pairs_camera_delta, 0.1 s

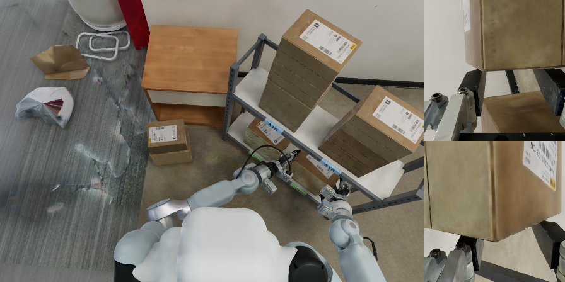R 547 168 1253, 28 -54 79, 37 -70 -61, 47. L 378 59 1289, 82 -36 45, -21 55 81, 47. Camera 1519, 1 -34 -94

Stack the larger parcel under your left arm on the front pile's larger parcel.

R: position x=-3 y=-5 z=+10 rotation rx=+0.4 ry=-0.4 rz=-0.7 grip=+1 | L: position x=+8 y=+9 z=+11 rotation rx=-0.3 ry=+0.2 rz=+0.9 grip=-1
